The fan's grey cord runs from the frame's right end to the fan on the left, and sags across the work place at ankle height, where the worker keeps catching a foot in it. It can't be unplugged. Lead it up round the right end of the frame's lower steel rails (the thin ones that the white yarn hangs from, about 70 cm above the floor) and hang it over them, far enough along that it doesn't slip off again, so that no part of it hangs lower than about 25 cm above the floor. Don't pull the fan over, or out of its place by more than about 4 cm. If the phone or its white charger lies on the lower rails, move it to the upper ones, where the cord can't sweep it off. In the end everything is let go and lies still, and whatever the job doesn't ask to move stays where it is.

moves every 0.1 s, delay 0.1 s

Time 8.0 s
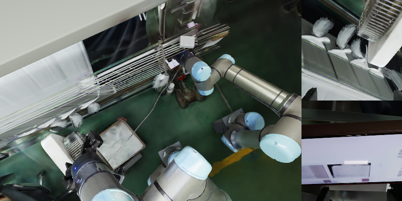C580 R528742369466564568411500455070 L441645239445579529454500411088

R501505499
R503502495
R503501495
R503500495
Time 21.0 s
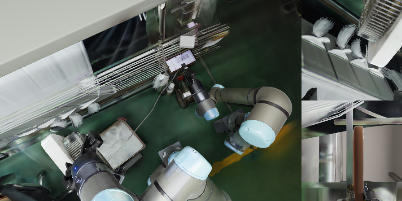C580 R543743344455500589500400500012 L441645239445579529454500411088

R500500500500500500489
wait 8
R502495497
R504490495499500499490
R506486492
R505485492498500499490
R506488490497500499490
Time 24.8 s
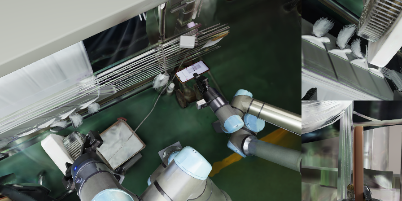C580 R555727324458536583484407532012 L441645239445579529454500411088

R501497498
R501497498499500499490
R502497498
R502496497
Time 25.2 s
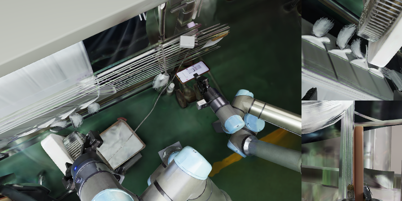C580 R556727324458538583482408534012 L441645239445579529454500411088

R501498498499500500490
R501498497
R501497498
R501497497499500500490
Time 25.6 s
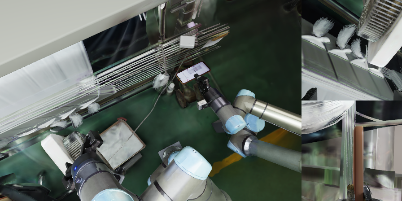C580 R556726323459539582482408535012 L441645239445579529454500411088

R501497498
R501497497
R501497498499500500490
R501498498
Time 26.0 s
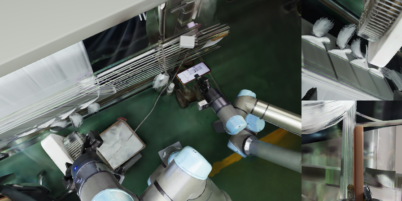C580 R556726322459540582482409536012 L441645239445579529454500411088

R501498499
hold
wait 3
R499491499
R496468497502500500490
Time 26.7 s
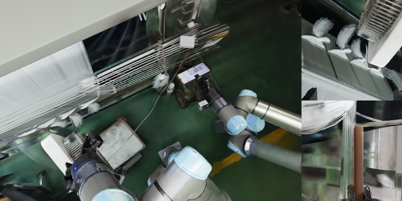C580 R557725322459541581482409537012 L441645239445579529454500411088

R494436492504500501490
R496408486505500502490
R504391479505500503490
R515386474505500503490
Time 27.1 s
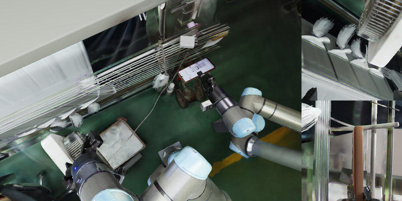C580 R555696318458536584483407532012 L441645239445579529454500411088

R523394473505500503490
R526413477504500503490
R520444485503500502490
R510475493
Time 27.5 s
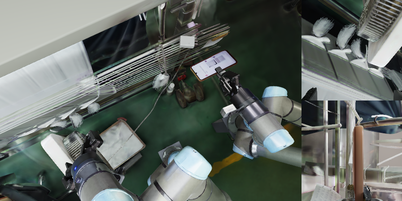C580 R564663309457530585487405527012 L441645239445579529454500411088

R503494498
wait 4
R494498501
R479495503
R457491507501500501490
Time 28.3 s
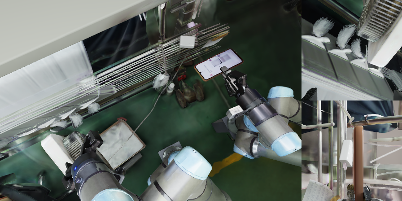C580 R562661309457529585487404526012 L441645239445579529454500411088

R435490509502500501490
R418493509503500501490
R406500506503500501490
R400509501503500501490
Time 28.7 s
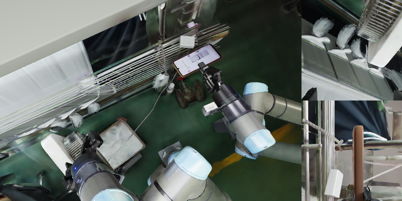C580 R534658312457526586488403523012 L441645239445579529454500411088

R399518496503500502490
R405525491503500502490
R419529489
R437527489502500501490
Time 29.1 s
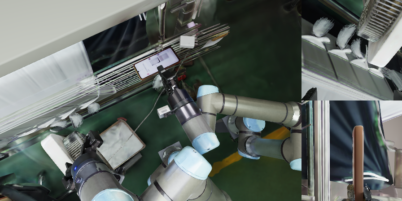C580 R500666309456522587490402520012 L441645239445579529454500411088

R461519493
R483509496
R496502499
hold
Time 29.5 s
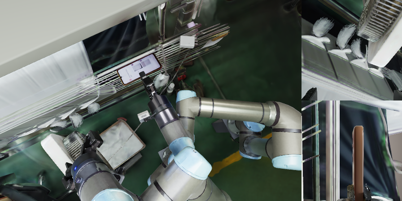C580 R490671307456521587491402518012 L441645239445579529454500411088

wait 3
R498503503502500501490
R497506506505500502490
R496509509506500503490
R497510508506500502490
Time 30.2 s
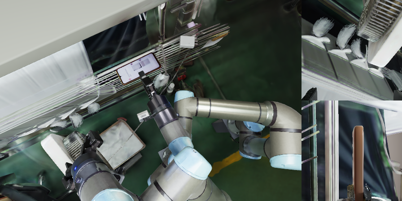C580 R489672309455515588493401514012 L441645239445579529454500411088

R497508507505500502490
R497508505505500502490
R498508505504500502490
R498508504504500501490
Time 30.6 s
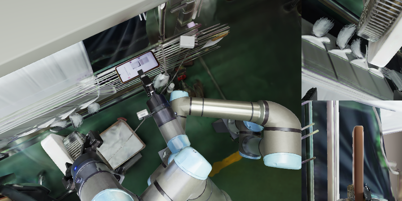C580 R488674311455508589497400508012 L441645239445579529454500411088

R499507504504500501490
R498507503504500501490
R499507503503500501490
R498506503502500501490
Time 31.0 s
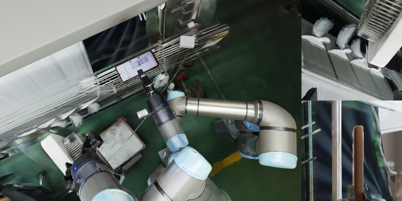C580 R487676312455503589498400503012 L441645239445579529454500411088

R499505503502500501490
R499504502
R499504501
R499504501
